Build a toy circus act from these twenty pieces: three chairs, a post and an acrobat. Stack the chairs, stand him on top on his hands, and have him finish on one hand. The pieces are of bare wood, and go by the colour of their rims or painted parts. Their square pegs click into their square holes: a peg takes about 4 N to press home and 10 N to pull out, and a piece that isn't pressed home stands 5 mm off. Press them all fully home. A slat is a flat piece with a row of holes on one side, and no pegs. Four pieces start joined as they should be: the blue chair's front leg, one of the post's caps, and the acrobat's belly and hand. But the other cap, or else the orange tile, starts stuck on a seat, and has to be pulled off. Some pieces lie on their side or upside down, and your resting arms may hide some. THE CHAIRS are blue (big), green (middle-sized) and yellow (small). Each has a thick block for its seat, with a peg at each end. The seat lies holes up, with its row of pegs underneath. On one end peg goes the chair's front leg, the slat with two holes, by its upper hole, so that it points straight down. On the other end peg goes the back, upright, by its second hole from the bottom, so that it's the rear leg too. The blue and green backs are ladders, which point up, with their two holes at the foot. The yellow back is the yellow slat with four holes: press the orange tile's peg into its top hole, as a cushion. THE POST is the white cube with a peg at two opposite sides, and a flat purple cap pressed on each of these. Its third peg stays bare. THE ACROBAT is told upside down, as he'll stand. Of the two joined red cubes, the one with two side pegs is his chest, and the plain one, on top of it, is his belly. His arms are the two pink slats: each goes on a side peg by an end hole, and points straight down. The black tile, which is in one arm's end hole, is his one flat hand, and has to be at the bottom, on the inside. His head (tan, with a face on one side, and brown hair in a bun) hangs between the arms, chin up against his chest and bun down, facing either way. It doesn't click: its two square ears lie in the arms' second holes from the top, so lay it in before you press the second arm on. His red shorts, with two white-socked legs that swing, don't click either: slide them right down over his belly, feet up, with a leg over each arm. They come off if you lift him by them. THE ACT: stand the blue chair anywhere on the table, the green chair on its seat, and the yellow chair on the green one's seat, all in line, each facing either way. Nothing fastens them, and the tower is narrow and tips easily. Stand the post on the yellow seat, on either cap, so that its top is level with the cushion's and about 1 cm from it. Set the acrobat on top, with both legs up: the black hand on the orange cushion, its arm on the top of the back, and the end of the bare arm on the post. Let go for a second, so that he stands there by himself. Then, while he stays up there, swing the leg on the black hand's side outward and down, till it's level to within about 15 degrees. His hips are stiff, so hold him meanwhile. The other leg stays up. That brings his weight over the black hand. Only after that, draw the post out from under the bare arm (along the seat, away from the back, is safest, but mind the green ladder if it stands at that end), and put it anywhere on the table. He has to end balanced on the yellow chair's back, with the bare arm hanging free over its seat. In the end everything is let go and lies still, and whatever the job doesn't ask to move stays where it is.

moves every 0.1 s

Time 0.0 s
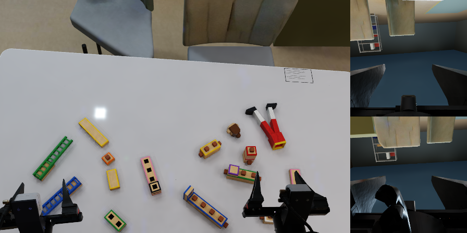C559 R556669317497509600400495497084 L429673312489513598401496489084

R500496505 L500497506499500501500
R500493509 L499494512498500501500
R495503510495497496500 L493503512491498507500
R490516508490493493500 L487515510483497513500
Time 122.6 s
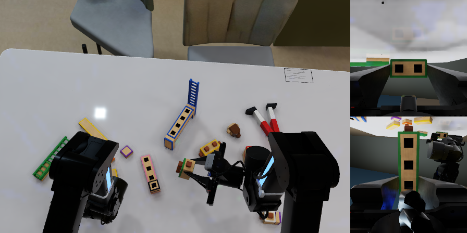C559 R508712337405516528473509404031 L415748320417551522474499403063

L501507501
L501507501
L501508501
L501506501
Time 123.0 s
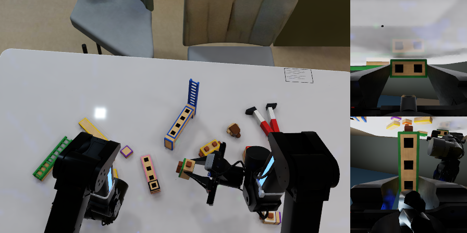C559 R508712337405516528473509404031 L415751320417551522474499403063

L501503501
hold
hold
hold
L500501500500500500518
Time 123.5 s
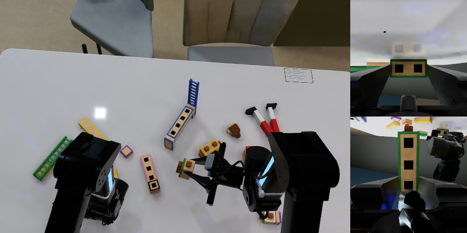C559 R508712337405516528473509404031 L415751321417551522474500403064

L500500500500500500518
L500500500500500500514
hold
hold
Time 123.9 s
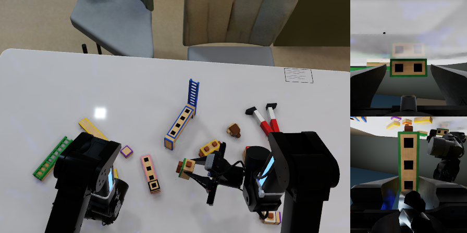C559 R508712337405516528473509404031 L415752320417551522474500403079

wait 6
L504492499
L507485497
L509471495502494494500
L508462493504487487500
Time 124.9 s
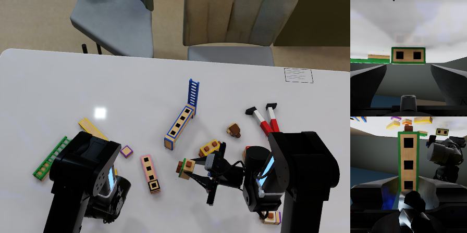C559 R508712337405516528473509404031 L418744320418554520478504402079

L505469492506481480464
L500480489507478476464
L498488488507477474478
L499491491508477474495
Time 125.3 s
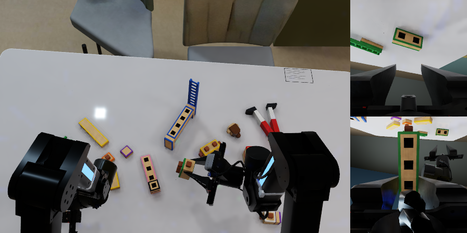C559 R508712337405516528473509404031 L418735318430571509505517402044

L500494493509477475500
L500495493510477475500
L500496494511478475500
L500496495512478475500
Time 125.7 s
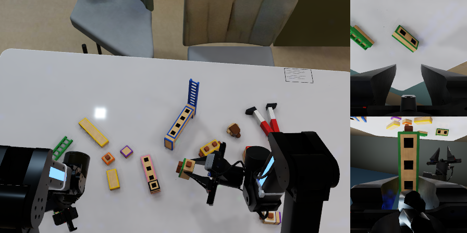C559 R508712337405516528473509404031 L417733315456590503544524414044

L500497498514478475500
L500498499515479475500
L501499500516479475500
L501499501517480475500
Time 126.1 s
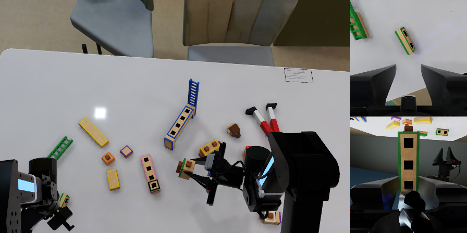C559 R508712337405516528473509404031 L416732312482598512574521436044

L500500503518480476500
L499501504519481476500
L499504505520482476500
L499508506521482477500
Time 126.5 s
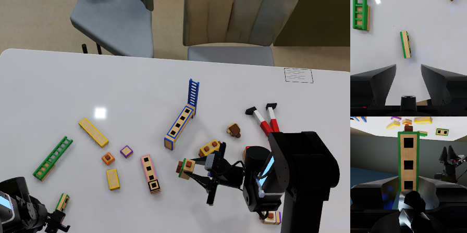C559 R508712337405516528473509404031 L415735310504595532592509463044

L500515507518486481500
L500519510516491486500
L501516512511496493500
L501511512507499497500
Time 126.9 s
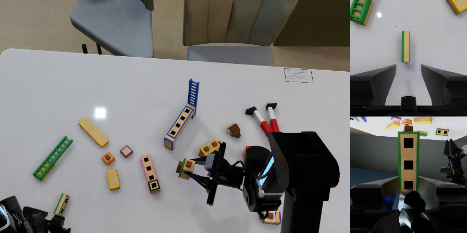C559 R508712337405516528473509404031 L415743311512588545597500475044

L501504509504500499500
L502499505
L502498503
L502498502
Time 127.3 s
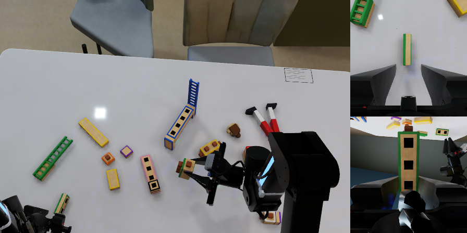C559 R508712337405516528473509404031 L414744313512587547597500476044

L502498502
L502498502
L502498502
L501499502
hold
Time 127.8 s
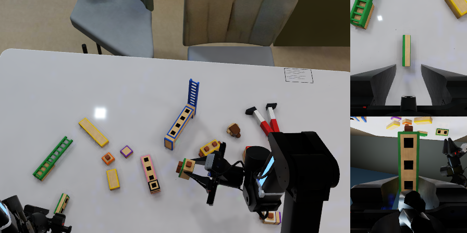C559 R508712337405516528473509404031 L415744313513587548597500475044

hold
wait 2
L500506502
L500511503
L500513503
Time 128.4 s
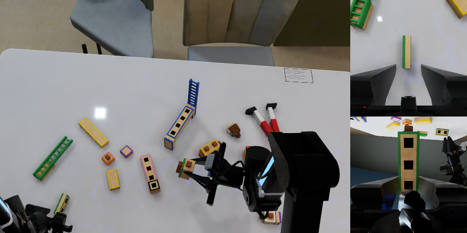C559 R508712337405516528473509404031 L415745314513586549597500475044

L499511502
L499508501
L499507501
L499508501499501500500
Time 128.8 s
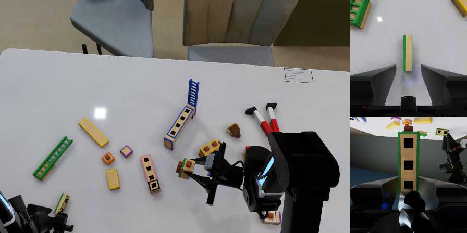C559 R508712337405516528473509404031 L414749315513586549597500475044

L499509501
L500508500
L501505498500500500460
L500503498500500500460
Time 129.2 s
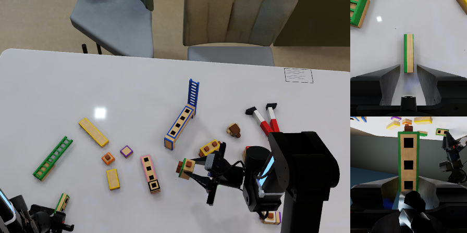C559 R508712337405516528473509404031 L414751316513586549597500474022

L500502499500500500471
L500501499500500500485
L500501498499500500485
L500501498499500500485
L500501498
L500501498
L500501498
hold
R497501499498500500490 L500494499
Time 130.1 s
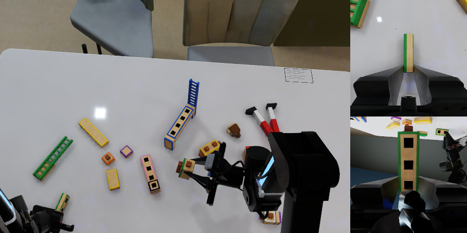C559 R508712337405516528473508404031 L414751316514586549597500474015

R494502498496500500490 L500486499
R485505495489499501490 L511471506504508500490
R480508493483499501490 L522461512508515500490
R476510491479498500490 L536464516512523499490
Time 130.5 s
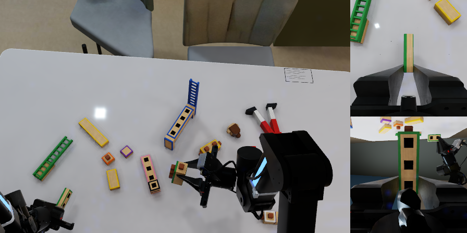C559 R502714334405519523475495403031 L419740318519584551593502463015

R476511491478498499490 L542471516513526499490
R476510491478499498490 L543475517514528499490
R476509491479499498490 L543475519516528499490
R475509492479499498490 L542476519516527499490
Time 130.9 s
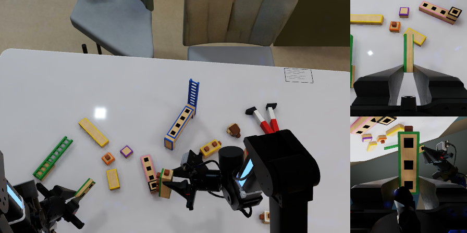C559 R492717330404526514478469407031 L435732324539574554575509434015

R475510491479500497490 L542476519517527499490
R475511491478500496490 L542475520518527498490
R475511490478500495490 L543475519518527498490
R475511490479500494490 L543475518519527497490
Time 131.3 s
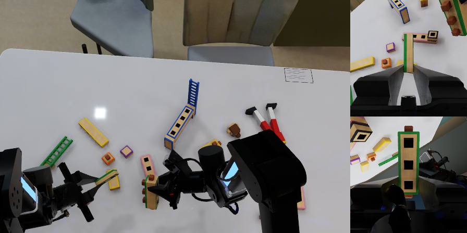C559 R482720326406534504478447418031 L451724331559563552549523416015

R475512489479499493490 L543476515519527497490
R479511491482500493490 L536484508516522497490
R483510492485500494490 L530492501513518497490
R489507495489501495490 L517499497508510498490
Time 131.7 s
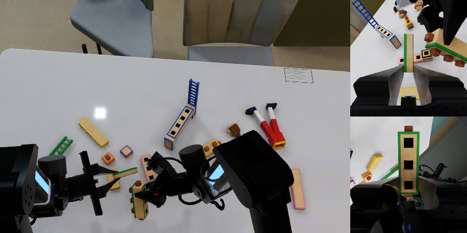C559 R475723322409540495475434429031 L462720333572553544529535411015

R493505497493501497490 L508501496506505499490
R497503500497501498490 L502500498504502500490
R498502501 L502498501503502500490
R499502501 L502496503503502499490
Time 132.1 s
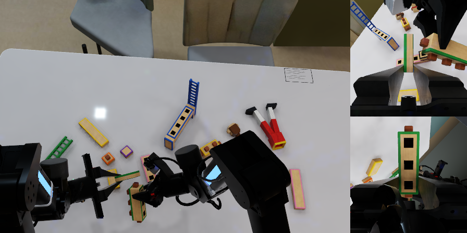C559 R473724321410542493472430434031 L463722332573552543526538411015

L502496503503501499490
L502496502
L502496503
L502497502
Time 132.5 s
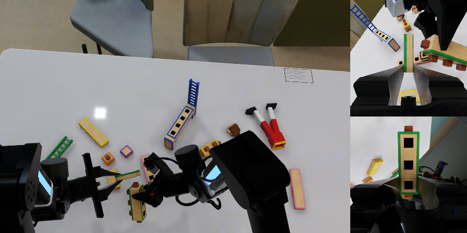C559 R473725321410543494472431434031 L464721332574551544525539412015

L501498501
hold
hold
hold
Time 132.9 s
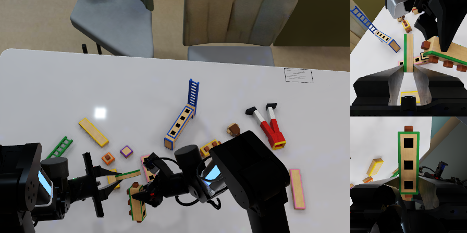C559 R473725321410543494472431434031 L464721332574551544525540412015

hold
L501504496
L501507492500501498490
L501508491
L500506493
